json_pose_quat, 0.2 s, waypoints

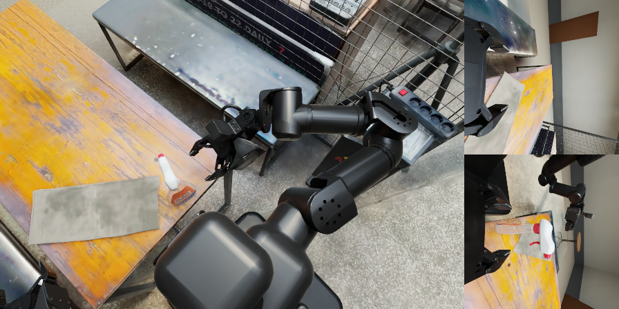R 294 -171 161, 27 82 -51, 95 -31 0, 82. L 462 332 148, 94 -24 -25, -25 -97 0, 105. Camera 47 -25 954, 23 -28 -93, -77 -64 0
{"right": {"position": [0.294, -0.171, 0.161], "rotation": [0.289, -0.704, -0.509, -0.403], "gripper": 0.082}, "left": {"position": [0.462, 0.332, 0.148], "rotation": [0.077, 0.785, -0.102, 0.606], "gripper": 0.105}}

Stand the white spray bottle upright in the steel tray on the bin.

{"right": {"position": [0.295, -0.166, 0.157], "rotation": [0.292, -0.700, -0.514, -0.400], "gripper": 0.081}}
